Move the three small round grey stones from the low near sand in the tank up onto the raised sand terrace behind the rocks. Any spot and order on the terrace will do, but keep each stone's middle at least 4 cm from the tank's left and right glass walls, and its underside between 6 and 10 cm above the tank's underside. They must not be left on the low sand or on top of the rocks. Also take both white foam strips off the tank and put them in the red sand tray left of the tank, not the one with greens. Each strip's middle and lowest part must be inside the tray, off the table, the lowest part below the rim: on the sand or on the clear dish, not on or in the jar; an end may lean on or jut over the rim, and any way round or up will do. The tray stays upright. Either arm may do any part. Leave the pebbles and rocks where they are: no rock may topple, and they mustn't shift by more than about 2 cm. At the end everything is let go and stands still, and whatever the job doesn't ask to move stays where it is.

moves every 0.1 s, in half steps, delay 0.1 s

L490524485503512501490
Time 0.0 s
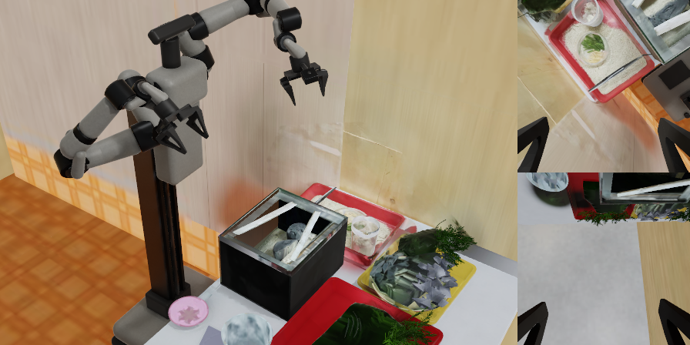C534 R460707591565563457557498582089e368729605 L539709658526595485405522476089e499656733

L484548472507522503490
L479558473508522504495
L482558474508522504490e511508480
L480556470508526502489e504502478
L477548467507526500495
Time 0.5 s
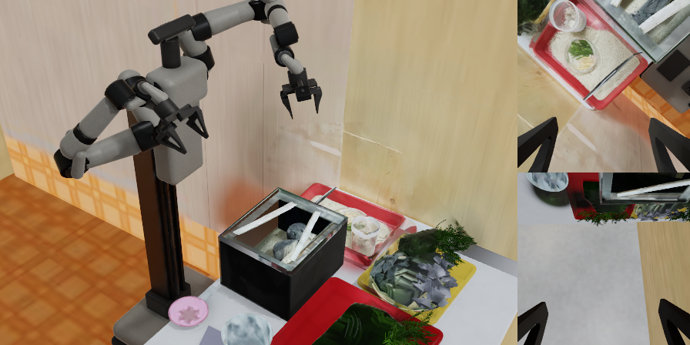C534 R460707591565563457557498582089e368729605 L536720652520597486402519493071e504660730

L478550464506526501490
L479560466507526503490
L477558467507526503495e505504468
L476558468508526504490e500500464
L481550465506526501490
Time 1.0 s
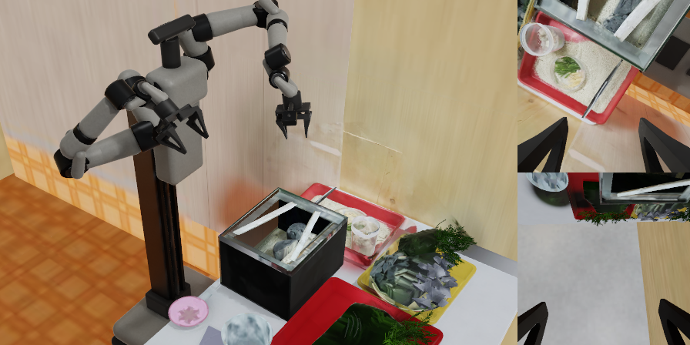C534 R460707591565563457557498582089e368729605 L529735643513598488403515517056e507663723

L487544463504524499495
L480558470507524503490
L480562468507526503490
L481554469507524503495
L481554469508524502500
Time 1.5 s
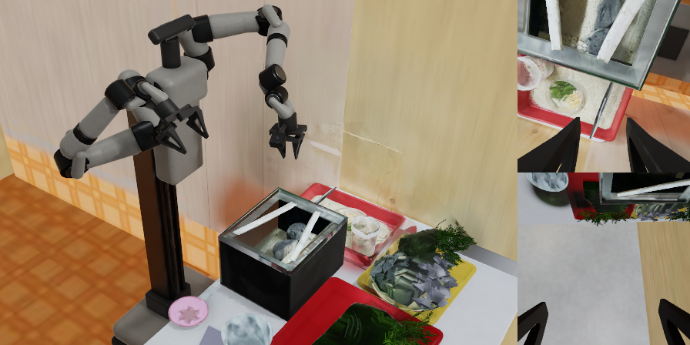C534 R460707591565563457557498582089e368729605 L524748634509599489409512539037e509667714

L481558465508526502500
L480556468507526503500
L479556469507526503500
L482556466507526503500
L480556468507524503500
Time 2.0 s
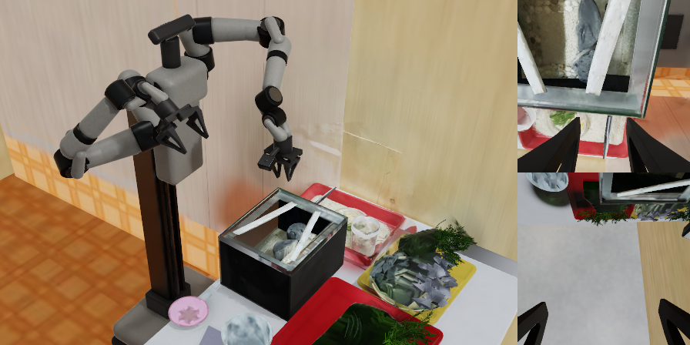C534 R460707591565563457557498582089e368729605 L520762626504600494419507558037e511672703

L481552472507522503500
L483544475506520501500
L488536479503518501500
L490530485503514501500
L495524489504510499500
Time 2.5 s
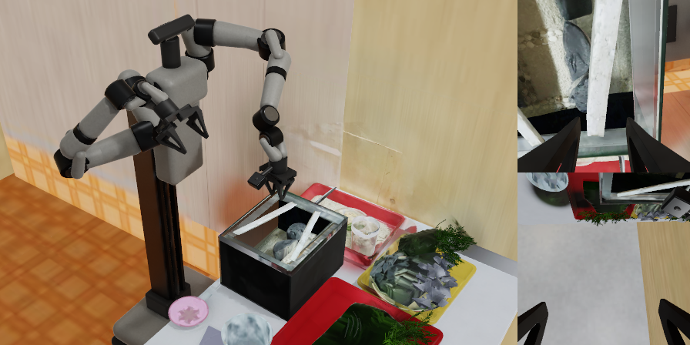C534 R460707591565563457557498582089e368729605 L515773619501600497430502572037e511679694

L496520491503510501500
L496516491502508499500
L499514496502506499500
L499514496502506499500
L501514494502506499500
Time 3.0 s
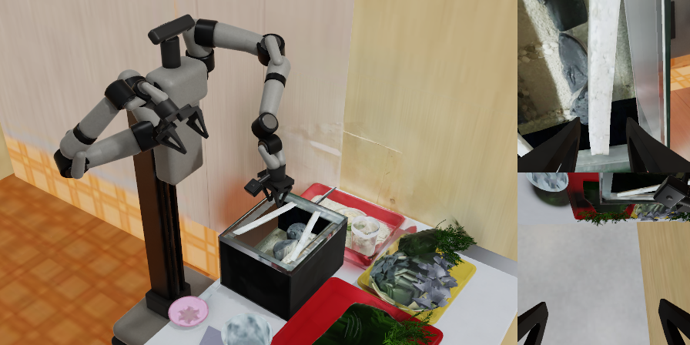C534 R460707591565563457557498582089e368729605 L513777617500600499435501576037e511681691

L499514496503506501500
L501510497
L503504501
L504502502
L504502502
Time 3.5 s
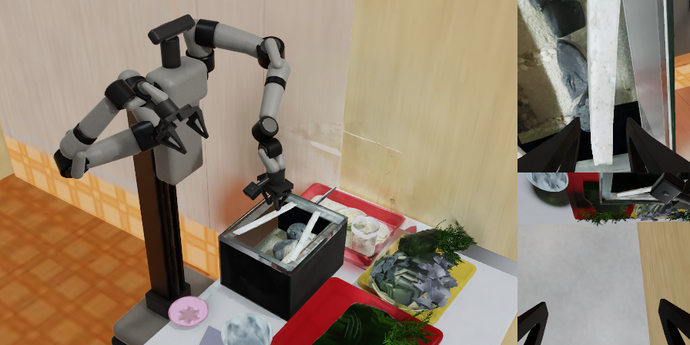C534 R460707591565563457557498582089e368729605 L513779616498600500437499578037e510683689

L504502502
L504502502
L504500502
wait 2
L499514498501500497500
L494528495
L491534494
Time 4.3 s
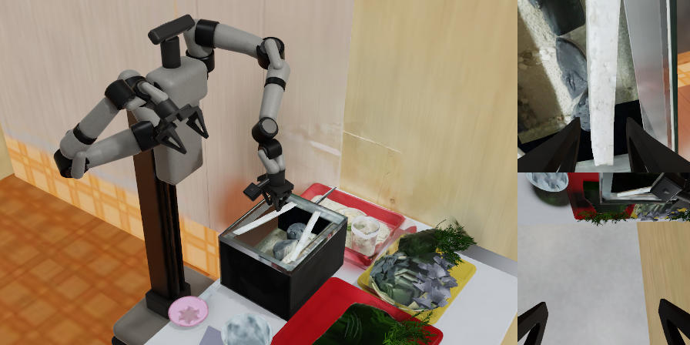C534 R460707591565563457557498582089e368729605 L512781616499600501438499578037e510684689

L495532493498500497500
L502524496
L503518498
L504508499499498498474
L506502498499498498474
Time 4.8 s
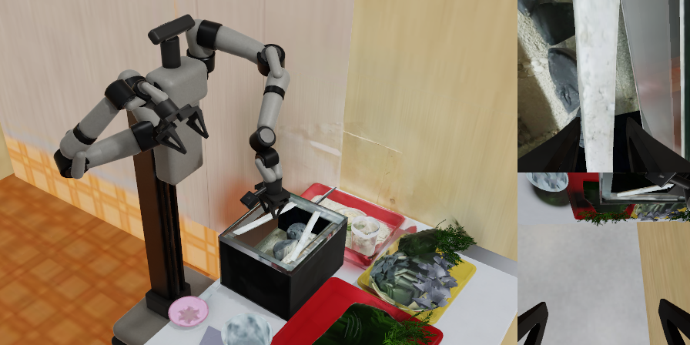C534 R460707591565563457557498582089e368729605 L511787615499600500438499579031e511688686

L504500499499498498486
L504500499499498498494
L503500498499500498494
L503500498499500498494
L503486501499500498504
L502472499
L502448499
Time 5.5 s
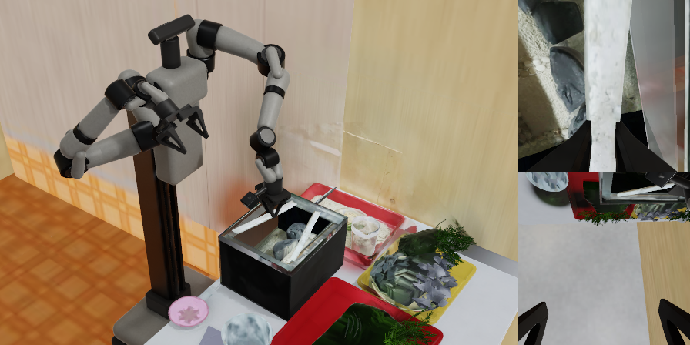C534 R460707591565563457557498582089e368729605 L511786615501600500438501579017e511687687

L502432499
L501452502
L502482503
L497500507
L495502506
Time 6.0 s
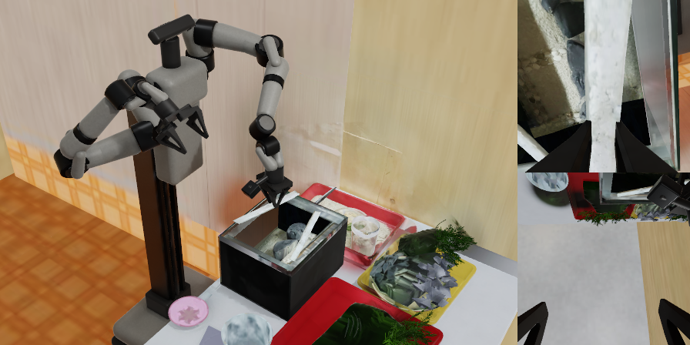C534 R460707591565563457557498582089e368729605 L513776614502600498438503579017e509681688

L495502506
L495502506
L496502505
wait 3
L520500522500496500500
L541500545502494499500
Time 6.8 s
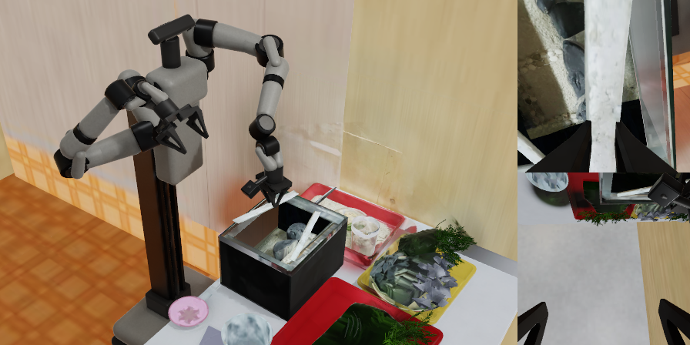C534 R460707591565563457557498582089e368729605 L512777615501600499438501579017e510681689

L548500545502492499500
L546494539499494498500
L541494542497496499500
L549496551499494498500
L541496535499494498500
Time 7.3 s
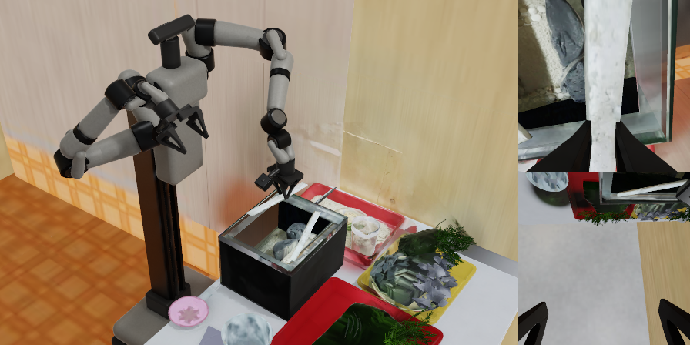C534 R460707591565563457557498582089e368729605 L523778628501600502433499574017e512679698

L538494530498496497500
L539494536498498497500
L552496551499494498500
L543496534
L541494532498496497500
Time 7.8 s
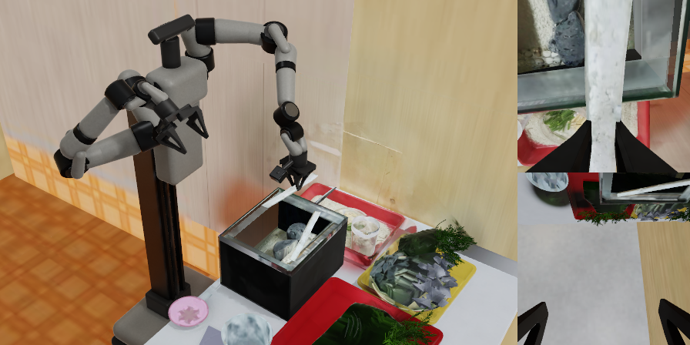C534 R460707591565563457557498582089e368729605 L532778639501600502429499570017e513677707

L545494537498496497500
L559494554501494497500
L542496537
L541494535498496497500
L544494540498496497500
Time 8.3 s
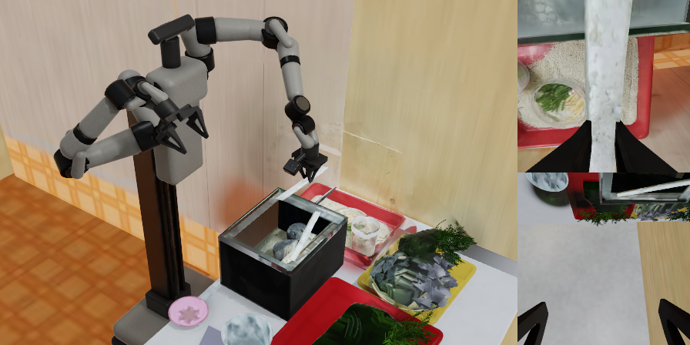C534 R460707591565563457557498582089e368729605 L542778649501600502426499567017e513676714

L557496555499492496500
L544496535501494497500
L540496533501496497500
L544500540499498498500
L556502556501494497500
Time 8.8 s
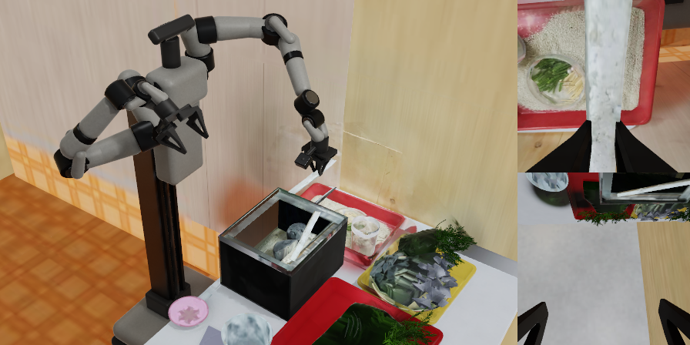C534 R460707591565563457557498582089e368729605 L551777659502600502423501564017e513675720

L543502545501494497500
L529522528503496498500
L529544524503498498500
L534556532504498495500
L522566521505500494500
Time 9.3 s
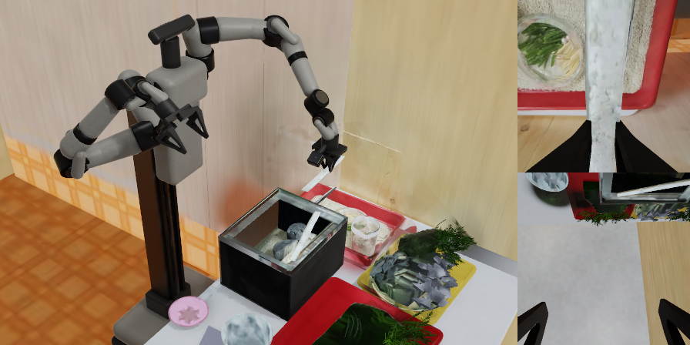C534 R460707591565563457557498582089e368729605 L561783670504600505419500559017e514679722

L509570503505502494500
L500574490504504495500
L503550493502502496500
L509550499504500495500
L512558497504502492500
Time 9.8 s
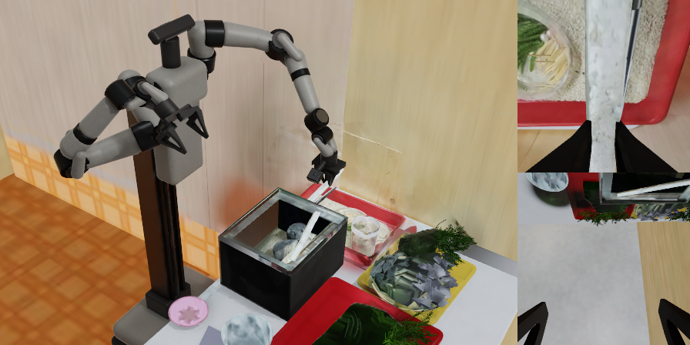C534 R460707591565563457557498582089e368729605 L562799673505599510419499559017e518689718

L507568495504502492500
L498572494504502495500
L504572492503502493500
L506546491
L500538490
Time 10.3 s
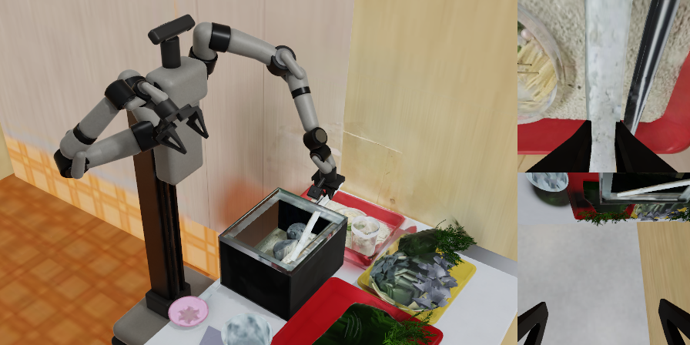C534 R460707591565563457557498582089e368729605 L563816674509599514419499559018e519701712

L508540490
L509536489
L500534493
L503514486497504499514
L507500485496504498514
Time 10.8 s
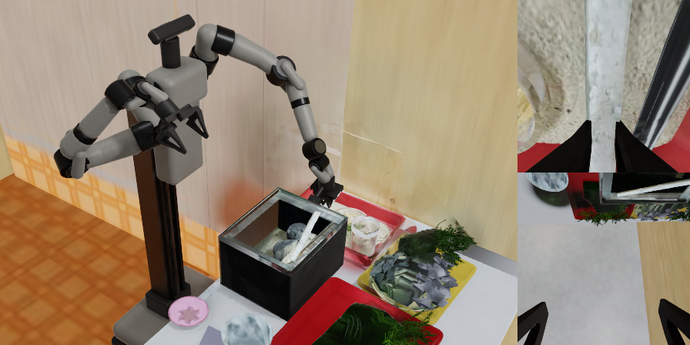C534 R460707591565563457557498582089e368729605 L563824675510598515419499558019e519708710

L502496489497502499510
L503494491
L506478491
L506466491
L509442492
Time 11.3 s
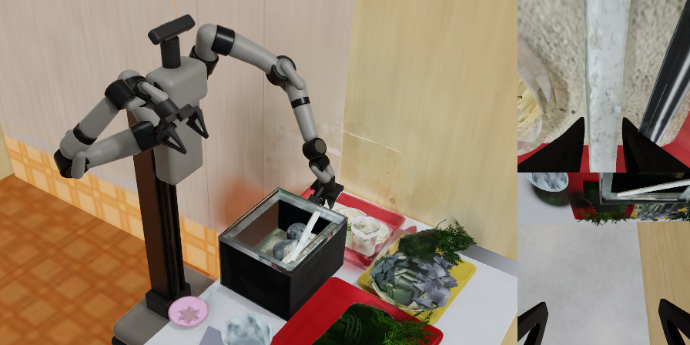C534 R460707591565563457557498582089e368729605 L563823674510598514419500559030e519707710

L508430497
L509452499
L512478499
L503498501
hold
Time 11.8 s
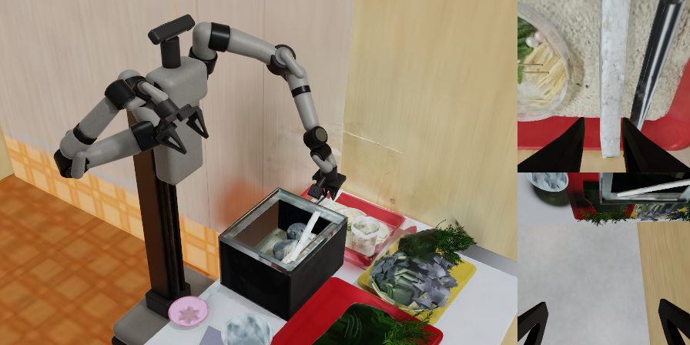C534 R460707591565563457557498582089e368729605 L564813673511599513420501560030e519698712

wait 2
L490468482498500501500
L479436466497500502500
L477406448492500503500
L483396446491500501500
L480398450493498500500
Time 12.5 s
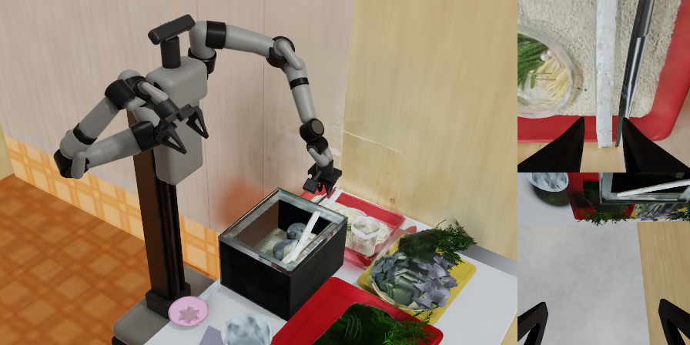C534 R460707591565563457557498582089e368729605 L558801666507599511420499560030e518691713

L476400451493498500500
L474406440492498503500
L475412432492498503500
L479436430494496502500
L473460426494498502500
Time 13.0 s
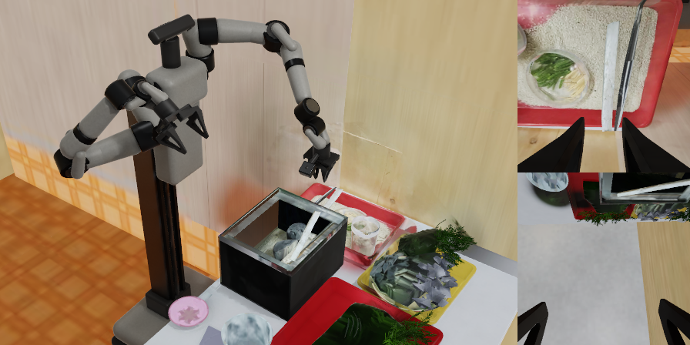C534 R460707591565563457557498582089e368729605 L552779653505600506417501557030e515679713

L476474429497498502500
L484486431498494501500
L487494424497492499500
L478504423497494502500
L477508424497494502500
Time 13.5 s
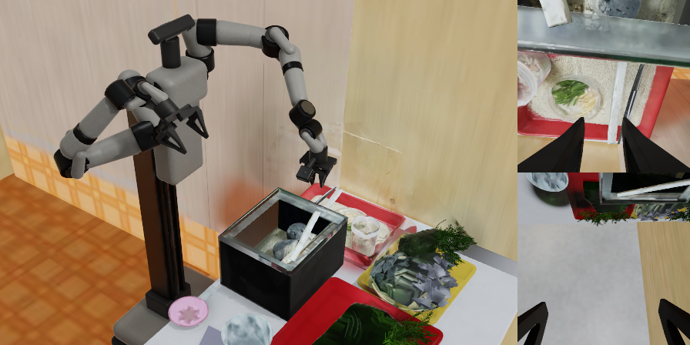C534 R460707591565563457557498582089e368729605 L547774636504600503415501552030e514680702

L481508423498494501500
L482508425498494501500
L478508423497494502500
L481508423497494499500
L483508429497494499500
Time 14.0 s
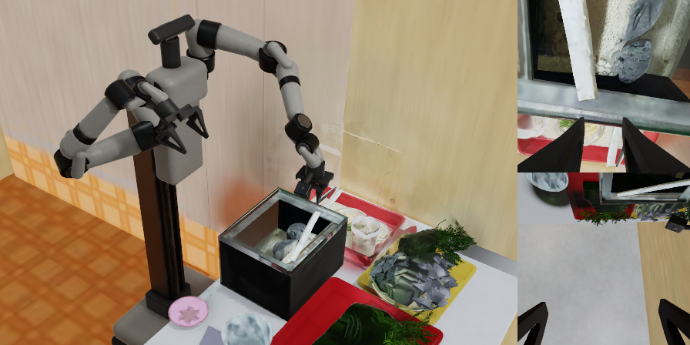C534 R460707591565563457557498582089e368729605 L543776618502600501411501546030e511687687

L482508435
L484506445498496501500
L487504453
L488502462498498501500
L490502468
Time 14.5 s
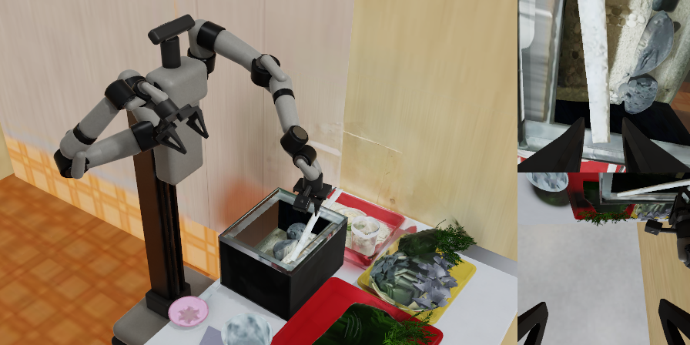C534 R460707591565563457557498582089e368729605 L540778605501600500409501541030e505692675

L494502473500498500500
L494500477
L493500478
L494500480497500499500
L496500481
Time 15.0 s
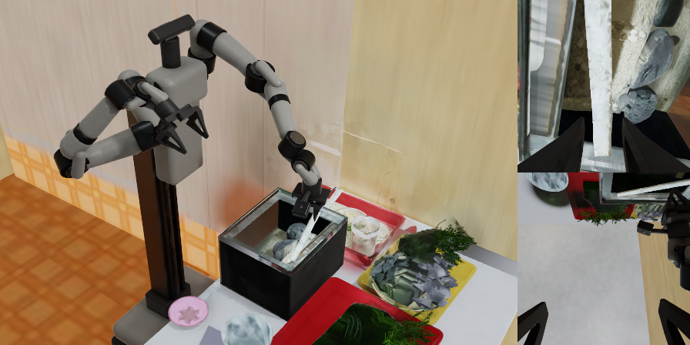C534 R460707591565563457557498582089e368729605 L539778600501600501408500539030e501694669

L496500481
L497500485
L496500491
L499498496
L499496496
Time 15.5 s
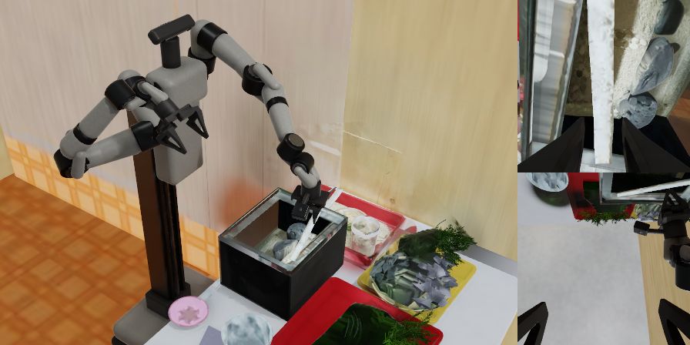C534 R460707591565563457557498582089e368729605 L538779598501600500408501539030e499695667

L499496496
L502498496
L501498497
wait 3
L500516500
L501532502500498500500
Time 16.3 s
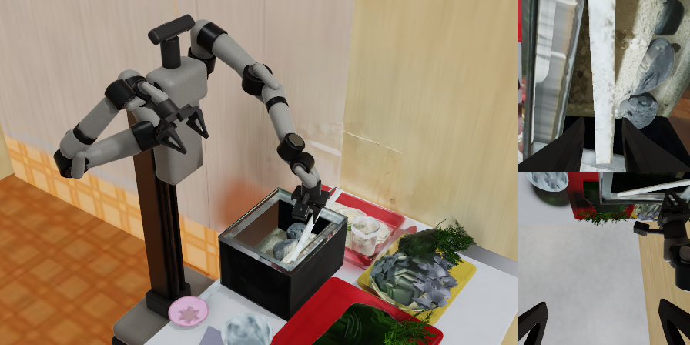C534 R460707591565563457557498582089e368729605 L538779598501600500408501539030e499695667

L500538500
L502534499
L499524496
L498520497
L501510497500500500477
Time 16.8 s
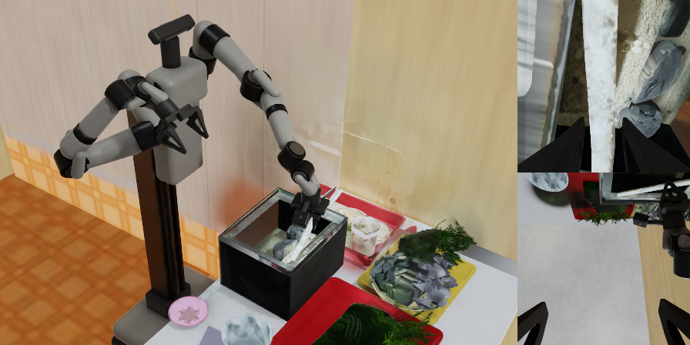C534 R460707591565563457557498582089e368729605 L538786598500600501408500538030e498699666

L502504496500500500477
L502500499499500498490
L496500498
hold
L504500502
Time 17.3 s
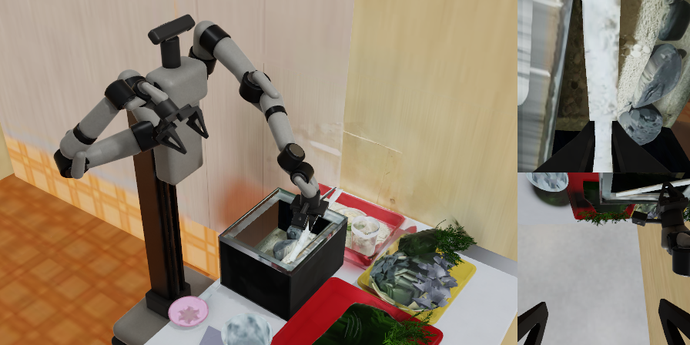C534 R460707591565563457557498582089e368729605 L538787597500600500408500539012e498700665

L503486501502500499504
L503472501
L500448500
L498434501
L504454502
